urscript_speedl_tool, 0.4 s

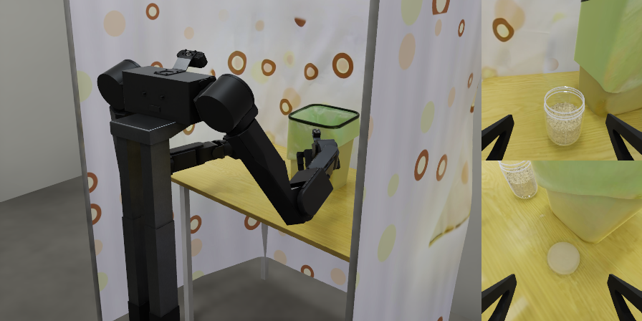R 264 689 1819, -8 67 74, 99 0 11, 99. L 29 689 2056, 82 9 56, 56 0 -83, 100. Base. Camera 838, 0 34 94, 100 0 0

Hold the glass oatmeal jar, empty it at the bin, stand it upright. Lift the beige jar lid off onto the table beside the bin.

speedl(in_tool([0.000, 0.000, 0.000, 0.00, 0.00, 0.00]), a=5) # right
rq_move(1) # right
speedl(in_tool([-0.001, -0.005, -0.002, 0.01, 0.00, 0.00]), a=5) # left
rq_move(0) # left
set_base([0.000, 0.000, 0.000])
